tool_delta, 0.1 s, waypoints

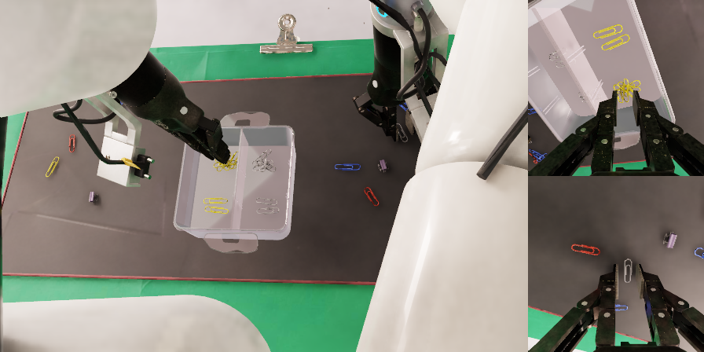R 35 849 464, 0 100 0, -94 0 -34, 19. L -204 823 437, 24 97 -1, -86 22 47, 16. Camera 865, -15 89 43, 99 17 0

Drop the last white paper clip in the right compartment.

R500500502500500500481 L499498488500500501503
